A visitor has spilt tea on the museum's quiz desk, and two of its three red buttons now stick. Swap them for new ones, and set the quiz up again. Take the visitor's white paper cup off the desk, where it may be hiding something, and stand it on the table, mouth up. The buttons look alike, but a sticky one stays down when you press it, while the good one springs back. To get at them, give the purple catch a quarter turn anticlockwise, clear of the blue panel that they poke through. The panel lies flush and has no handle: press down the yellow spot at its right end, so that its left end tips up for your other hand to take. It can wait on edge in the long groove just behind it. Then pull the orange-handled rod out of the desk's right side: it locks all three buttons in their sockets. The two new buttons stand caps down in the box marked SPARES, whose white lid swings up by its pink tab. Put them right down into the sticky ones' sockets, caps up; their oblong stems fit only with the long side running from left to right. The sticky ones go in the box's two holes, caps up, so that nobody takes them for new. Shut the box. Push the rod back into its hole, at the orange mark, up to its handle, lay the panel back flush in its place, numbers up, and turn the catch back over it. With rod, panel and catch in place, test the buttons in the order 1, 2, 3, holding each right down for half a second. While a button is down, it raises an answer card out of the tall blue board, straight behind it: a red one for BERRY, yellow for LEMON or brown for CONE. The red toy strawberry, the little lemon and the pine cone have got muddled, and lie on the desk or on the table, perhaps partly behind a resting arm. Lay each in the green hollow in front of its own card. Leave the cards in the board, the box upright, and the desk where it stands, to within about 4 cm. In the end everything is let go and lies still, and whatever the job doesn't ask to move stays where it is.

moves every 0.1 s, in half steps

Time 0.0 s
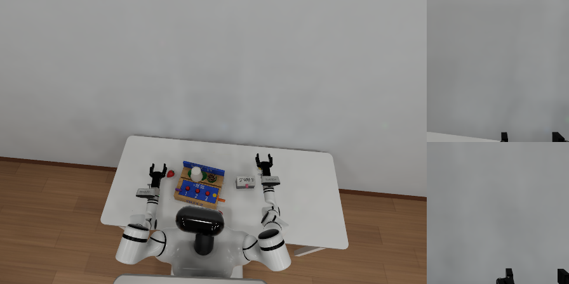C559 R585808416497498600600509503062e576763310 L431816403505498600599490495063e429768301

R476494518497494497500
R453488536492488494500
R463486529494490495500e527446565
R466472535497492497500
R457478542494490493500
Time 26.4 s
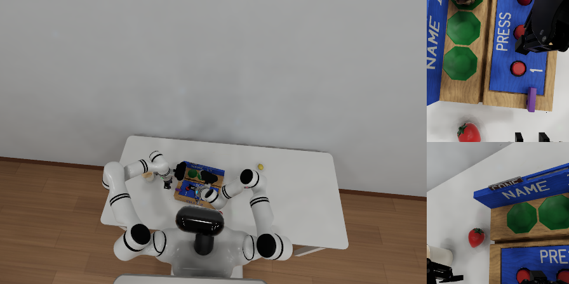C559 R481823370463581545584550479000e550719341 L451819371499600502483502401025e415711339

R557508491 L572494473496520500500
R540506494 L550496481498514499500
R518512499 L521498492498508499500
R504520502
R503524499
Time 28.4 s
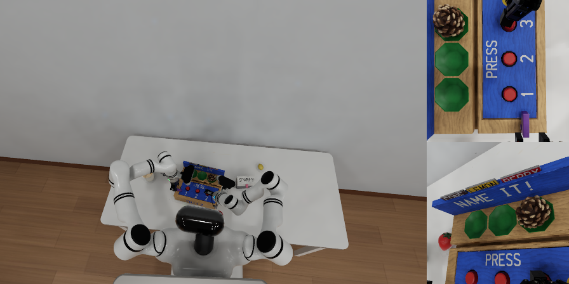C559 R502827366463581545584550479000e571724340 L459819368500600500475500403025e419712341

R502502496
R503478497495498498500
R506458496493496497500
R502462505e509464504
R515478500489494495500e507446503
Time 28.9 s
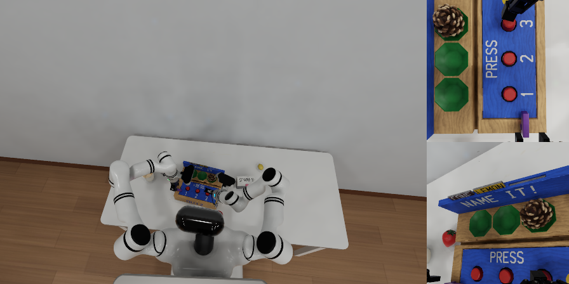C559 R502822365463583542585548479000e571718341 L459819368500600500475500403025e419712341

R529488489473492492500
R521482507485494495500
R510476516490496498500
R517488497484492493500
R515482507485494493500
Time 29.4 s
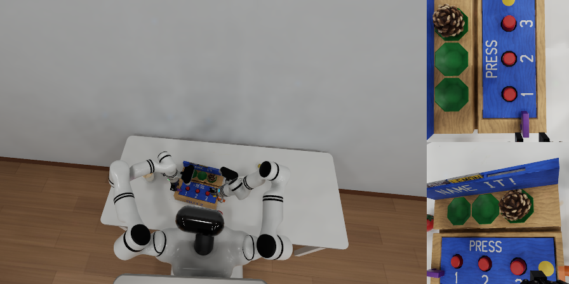C559 R510822361468592521590537475000e564700341 L459819368500600500475500403025e419712341

R500480509490494498500
R500484504490494498500
R501488498490492498500
R499486497490490498500
R501490494488490497500e424488479
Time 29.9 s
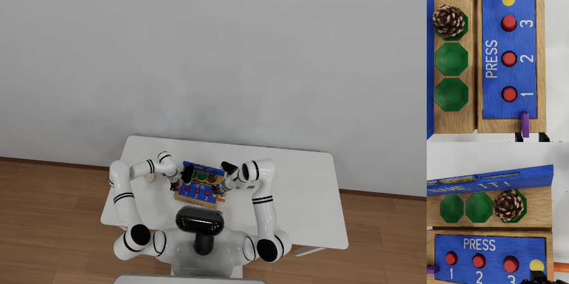C559 R513819361470595510592531475000e547690338 L459819368500600500475500403025e419712341

R496492498495492498500e451494487
R488496497
R495498498
hold
hold
L498516499
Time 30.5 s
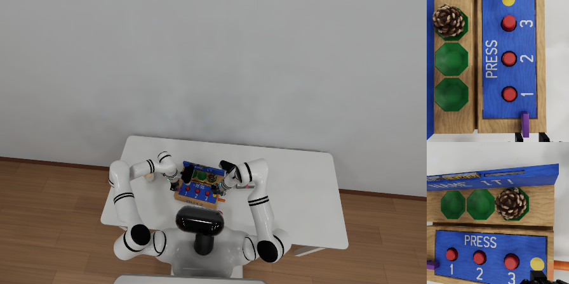C559 R512819360470595508592531477000e541689337 L459819368500600500475500403025e419712341

L498528499
L499530497
L503524499500498500500
L503514499
L503512499
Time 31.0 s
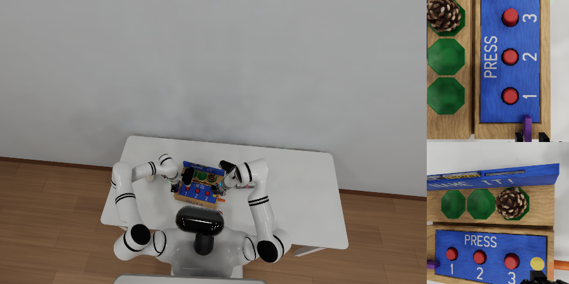C559 R512819360470595508592531477000e541689337 L459824368500600500476500403025e420716341

L500514500
L498516499
L500516500
L500516500
L500512500
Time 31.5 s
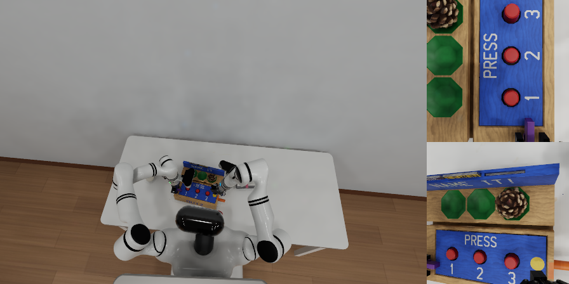C559 R512819360470595508592531477000e541689337 L459828368500600500476500403025e420718341

L500506500
Le495510496
Le495508496
hold
hold
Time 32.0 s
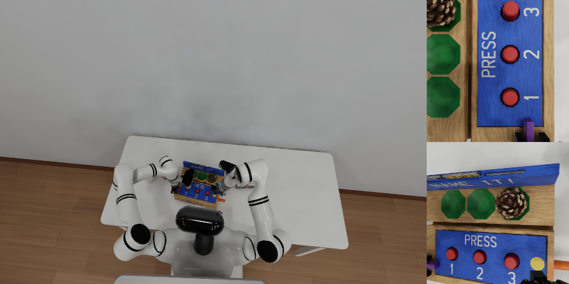C559 R512819360470595508592531477000e541689337 L459829367499600499476499403025e420719340

L503498503
L503498503
hold
hold
L500500500500500500482
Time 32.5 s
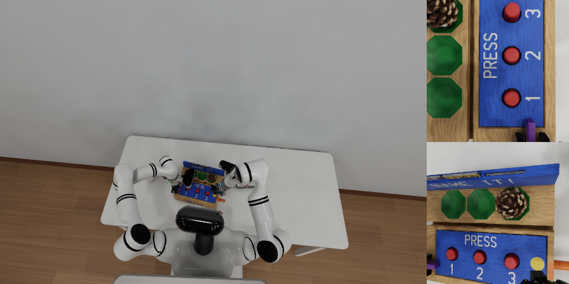C559 R512819360470595508592531477000e541689337 L459828368500600500476500403022e420720340

L500500500500500500482
L500500500500500500489
hold
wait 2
L498500499500464500500
L498500499500428500500
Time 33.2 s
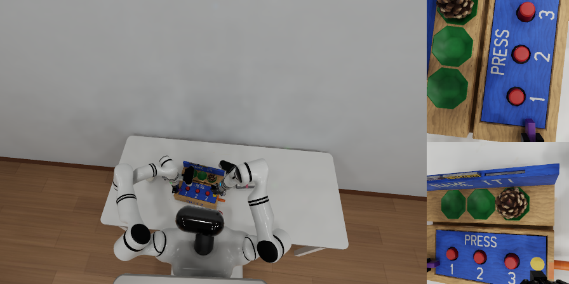C559 R512819360470595508592531477000e541689337 L459828368500600500495500400010e420720340

L498500499500408500500
L500500500500396500500
L500500500500394500500
L498500499500394500500
L498500499500404500500
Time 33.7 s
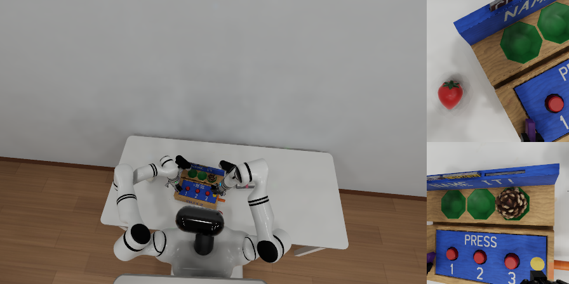C559 R512819360470595508592531477000e541689337 L459828368501600500580500439010e421720340

L497500501500416500500
L497500501500442500500
L497500501499464502500
L497500501499482502500
hold
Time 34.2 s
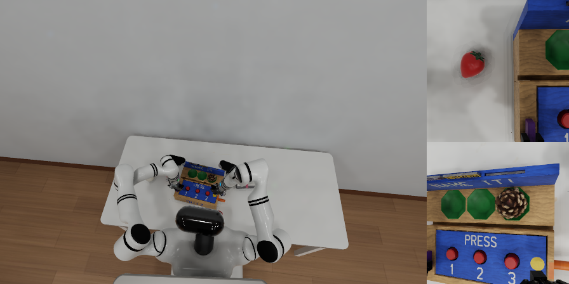C559 R512819360470595508592531477000e541689337 L460828368500600500597500475010e421721340

hold
hold
L498500499500500500516
L498500499500500500516
L500500500500500500512
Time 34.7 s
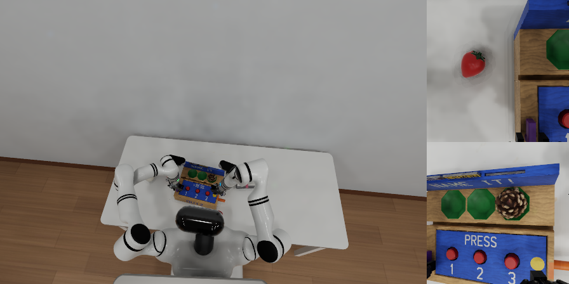C559 R512819360470595508592531477000e541689337 L459828368500600500597500475024e421721340

hold
hold
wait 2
L500470500502500496500
L500440500502498495500
L497452503
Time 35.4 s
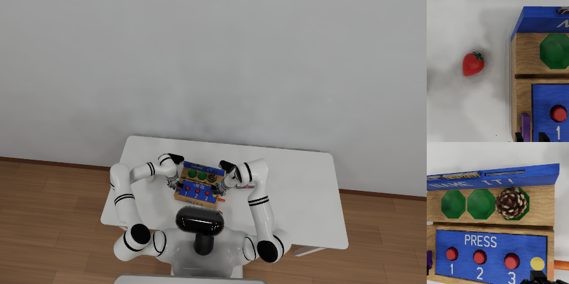C559 R512819360470595508592531477000e541689337 L459822368502600501597498476025e416717339

L490476502507496485500
L492486494511494470500
L476490494514490465500
L473496492514490465500
R500518500 L478498490512486464500
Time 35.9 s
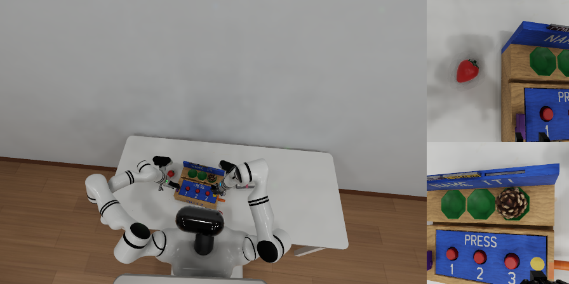C559 R512819361470595508592531477000e541690337 L459818367529595512594474478025e399717325

R499534502 L482498487509484465500
R503546499 L484500486511484466500
R503548497 L486500483511482466500
R502538496 L489502480509480465500
R502528496 L492502479508478464500
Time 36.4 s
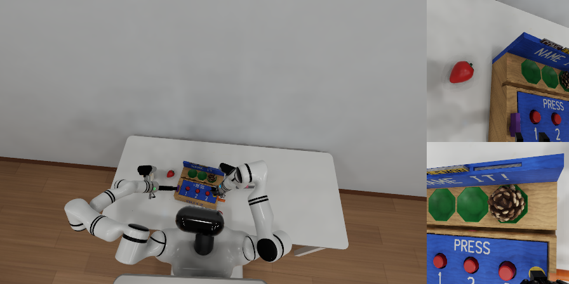C559 R512828361470595508592531477000e543697339 L457816365554579528584449482025e387724302

R499518497 L496504476506476463500
R501514498 L499506473506476463500
R501510498 L503506473506476463500
R501510498 L506504472504476462500
R501510498 L510502474506476463500
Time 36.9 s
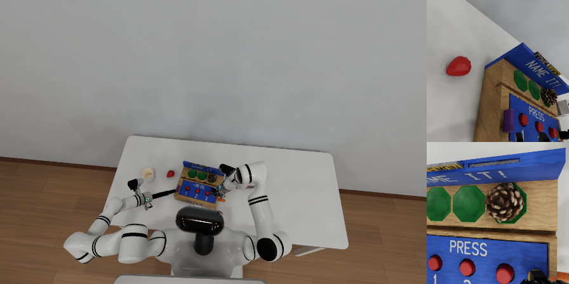C559 R512830361470595508592531477000e543700340 L456816361568557545568427490025e391741277

R501510498 L512500475506476463500
R501508498 L511498476507476461500
R499508497 L509498480508476462500
R499506497 L511498481508476462500
R499504497 L510494483508478462500
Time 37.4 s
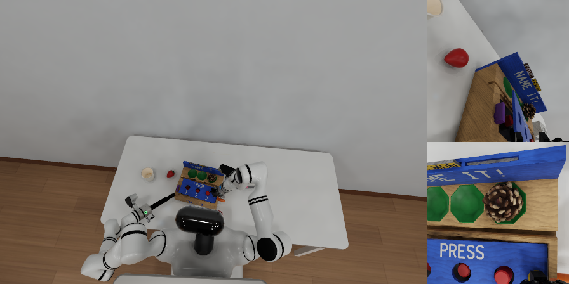C559 R512831361471595508592531477000e543701340 L457815356572531563545411493025e406755263

R499504497 L512496488509478465500e554538487
R499504497 L515496491509478467500
L520500505505486478500
L519504515502494490500
L518500519
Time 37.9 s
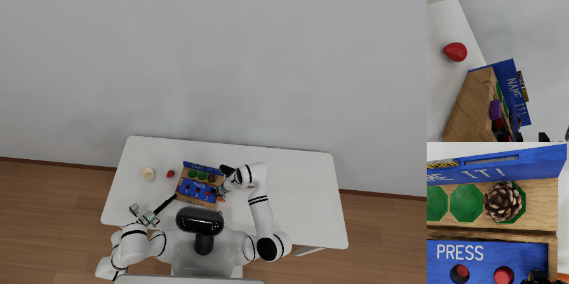C559 R512832361470595508592531477000e543701340 L460816356568515572529404493025e415761263

L512502517
L511504514
L512504512
L512504512
L512504512501500498500
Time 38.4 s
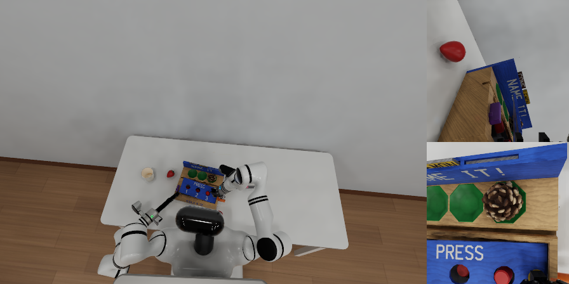C559 R512832361470595508592531477000e543701340 L463816359568515572528404493025e416763265

L507502508
L505498504
hold
hold
hold
R500502500
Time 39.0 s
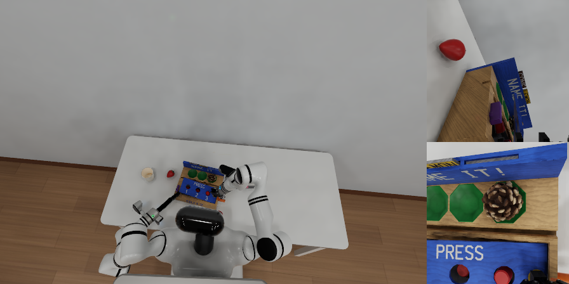C559 R512832361470595508592531477000e543701340 L464817359568514572528404493025e417763266

hold
hold
hold
hold
L507504510
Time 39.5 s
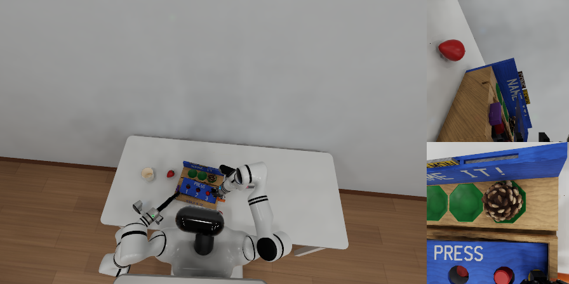C559 R512832361470595508592531477000e543702340 L464817360568514572528404493025e417763266

L512508517
L516508518499500497500
L508504510
L507502508
L507504508
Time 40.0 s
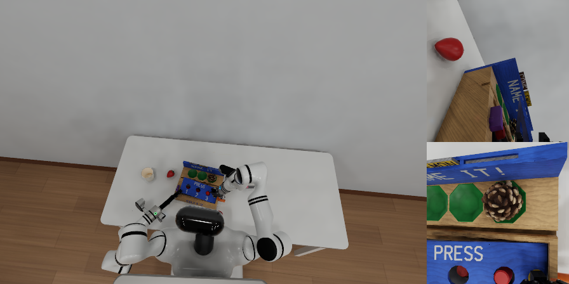C559 R512832361470595508592531477000e543702340 L466817363568513572527404493025e418765269

L511504509
L511504509
L511504509
L508504506
L504504502
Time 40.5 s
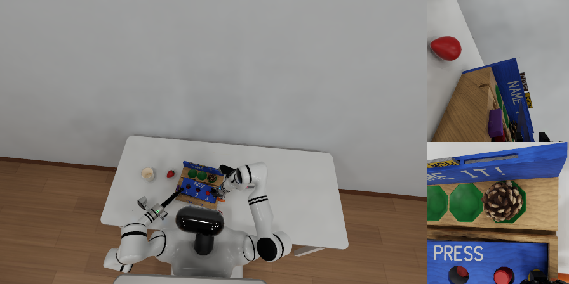C559 R512832361470595508592531477000e543702340 L468818366568513572526404493025e419766270

L501504498
L501504498
L501504498
hold
hold
L501500498500500500475
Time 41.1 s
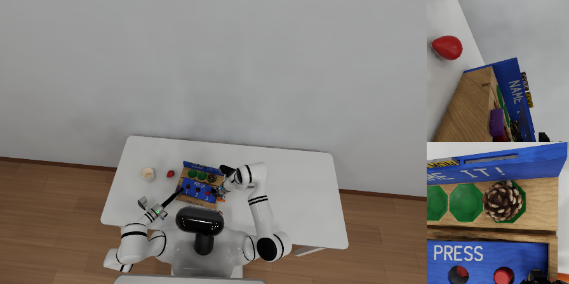C559 R512832361470595508592531477000e543702340 L469818366568513572527404493025e419766271

L501500498500500500474
L500500500500500500486
L500500500500500500496
L500500500500500500495
L500500500500500500496
R500494500
R500488500
R500482500
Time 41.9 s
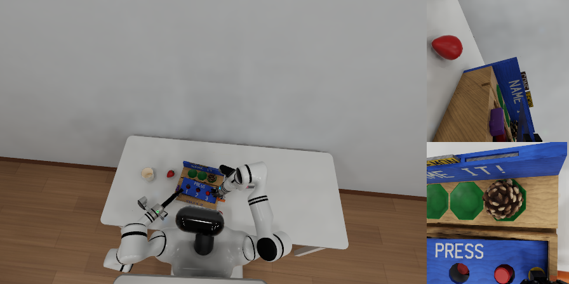C559 R512831360470595507592531477000e543701340 L469818366568514572527404493005e419766271

R500480504
R502482505
R503488503
R503494503
R503496503
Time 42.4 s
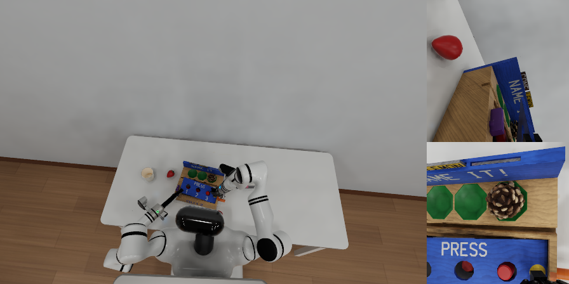C559 R512829360470595507592531477000e543698339 L469818366568514572527404493005e419766271

R503496503
R503496503
R501496503
hold
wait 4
R520480496500498500528 L500488500
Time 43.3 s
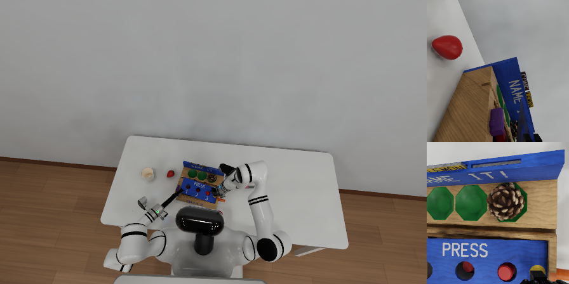C559 R513828360470595507593530478003e543697339 L469818366568514572527404493005e419766270

R540458490500496500528 L500478500
R532464497500498500522 L498482499
R519468502505486498505 L497472497
R514466498509470495500 L496460498
R512464497511464494500 L494450508490502502495
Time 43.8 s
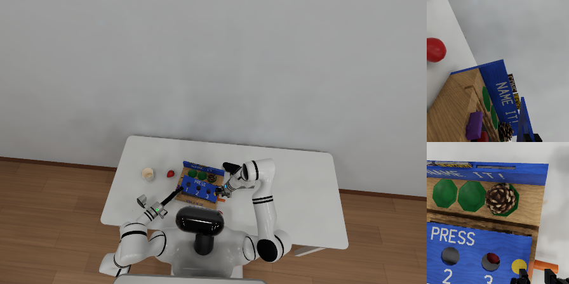C559 R520819358472596506596528493027e548689338 L470810366568514572525403495005e415762267

R511468501511462494500 L491456516478504505495
R507472499511462494500 L487470525472506509495
R509472500511462494500 L482492529466508511495
R508478497511462494500 L484494535466510511495e400422593
R507482499511462496500 L486492535469510510495e412410612
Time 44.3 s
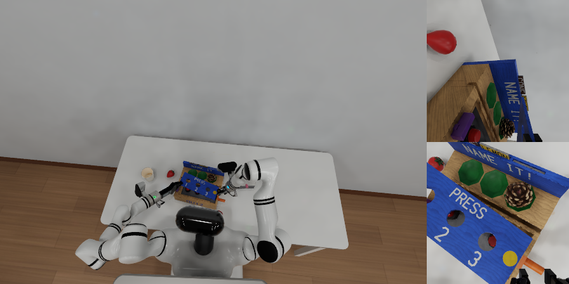C559 R523813358475597507593522529027e548682335 L469806371571536560528407523005e396748277

R505488498509464495500 L485488537469508510495
R505492498509464495500e494492495 L487488538466506511495
R504500495509462495500 L493486534466504511495
R504506495509464495500 L496484533469502510495
R502512495509462495500 L499484530469500510495
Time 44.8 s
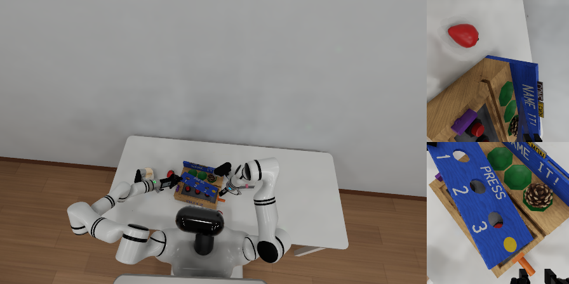C559 R524812357477597507578514561027e548681335 L468806377570558542533422553005e388725304

R502516495506462496500 L500484529469496510495
R502522495506462496500 L505482528469496510495
R500526496506462496500 L508482526470494508495
R501530494506462496500 L513482524472494509495
R500532496508462497500 L516484518470494508495
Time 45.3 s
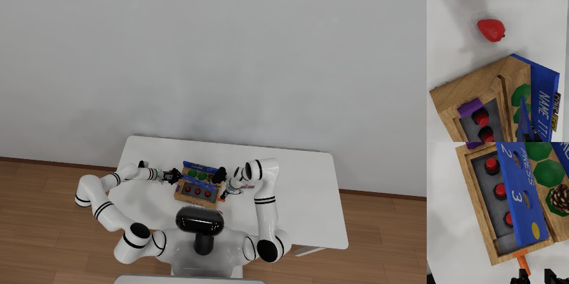C559 R525817357478597506555507583027e550685337 L468806379563573527533444576005e395709322

R501532494506464496500 L519484517470492508495
R501532494507464494500 L522486514470492508495
R500530496506466496500 L524488509468492507495
R499528493505468498500 L524490511466492507495e552508541
R502516496503484499500 L524496506469494506495e550528536
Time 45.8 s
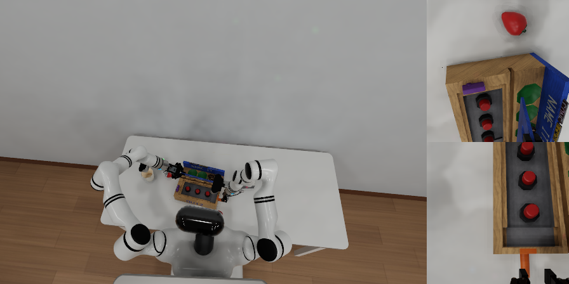C559 R525824356480598506526500597027e550691339 L472803382556583509527472592005e409703335

R499506497 L515508500470494508495
L512516497479496503495
L514514502493500497495
L506518496
L502516501e497536497
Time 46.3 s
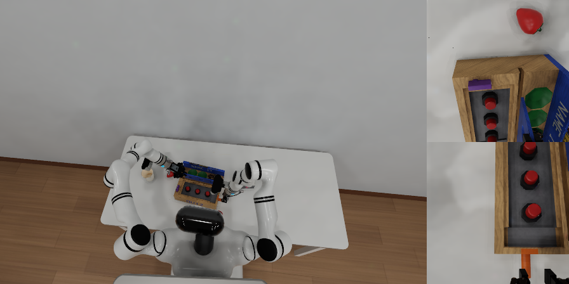C559 R525824356480598505524500597027e550691339 L473807383554584499525486596005e417709340

L502514501496500498495e499538497
L493522497
L498520495
L504508500
hold
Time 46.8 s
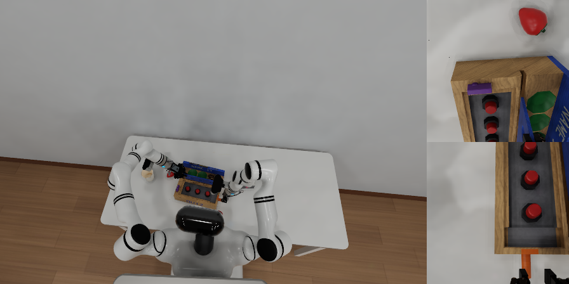C559 R525824356480598505524500597027e550692339 L473810383554584497525487596005e418715340

hold
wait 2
R498506499
R498512499
R498516499 L502502501
R496516500
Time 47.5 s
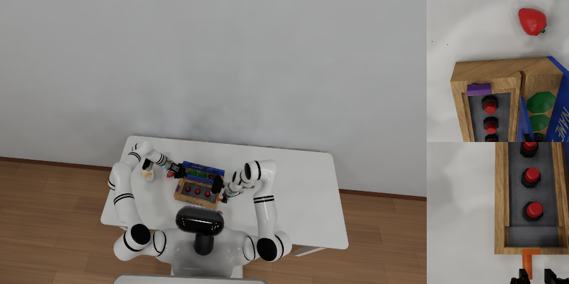C559 R525827356480598505525500597027e550694340 L474810383554584497525487596005e418716340

R496516500 L502502501e497516497
R496514500 Le495518496
R497514501 L495510498
R496516500 L497508497
R496514498
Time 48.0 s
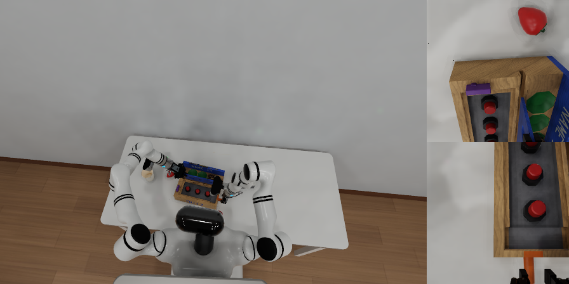C559 R524830356480598505525500597027e550697341 L474810383554584497524487596005e417718339

R496514498 L500504500
R497514501 L500504500
R495514502 L500506500
R496514500 L499504502
R496516500 L499504502
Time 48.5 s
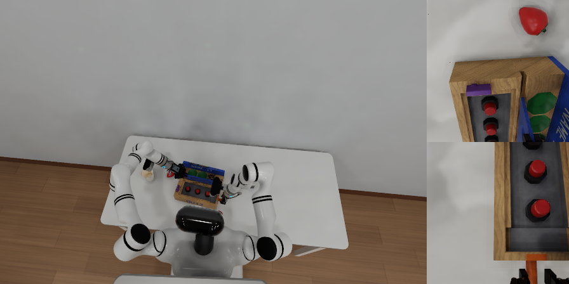C559 R524834356480598505525500597027e549701341 L474811383554584497524487596005e418718339

R496516500 L499504502
R496514500 L502506501
R496514500 L503506499
R496514500 L501506498
R496516500 L500506500
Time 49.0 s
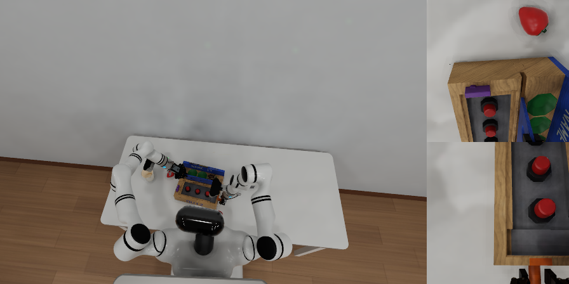C559 R523837356480598505525500597027e548704341 L474812384554584497524487596005e418719340

R497516501 L499506502
R498510499
L503508499499500502495
L503512499500500504495
L503510499
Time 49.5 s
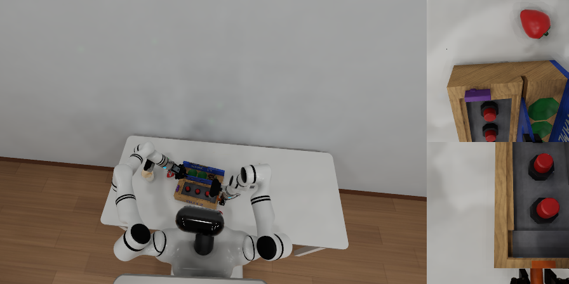C559 R522839356480598505525500597027e548706342 L474814384553585497524488596005e419720340

L504510500501500503495
L504514500503500503495
L504512500
L502504501
hold
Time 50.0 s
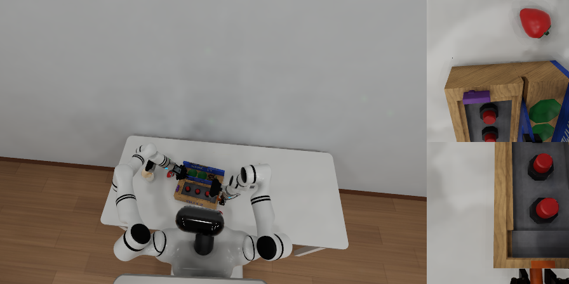C559 R522839356480598505525500597027e548706342 L475816384552586498524487596005e420720340

hold
hold
R500500500500500500495 L498500499499500502523
R500500500500500500495 L500500500499500502523
R500500500500500500495 L500500500500500500519
R500500500500500500495
